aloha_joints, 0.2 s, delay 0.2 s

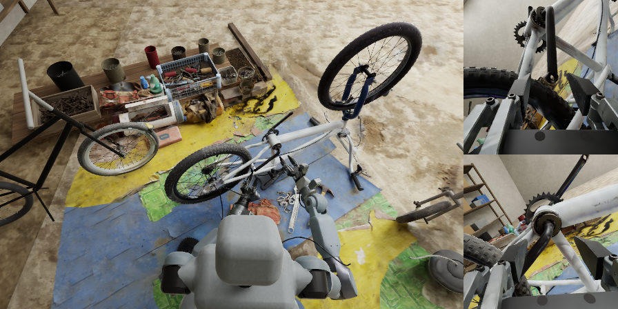R joints -61 57 25 96 56 -13 -15, 622 -228 445, 90 44 -6, 38 -83 -40, 61. L joints 60 -76 14 -94 39 14 -19, 537 -69 377, 93 -37 4, -20 -59 -78, 46. Camera -100 38 1635, 52 1 -85, 3 -100 0
[1.052, -1.328, 0.246, -1.646, 0.675, 0.237, -0.334, 0.46, -1.068, 0.989, 0.434, 1.679, 0.978, -0.222, -0.263, 0.60]

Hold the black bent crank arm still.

[1.010, -1.332, 0.283, -1.594, 0.680, 0.237, -0.364, 0.44, -1.042, 1.008, 0.419, 1.647, 0.973, -0.211, -0.272, 0.59]
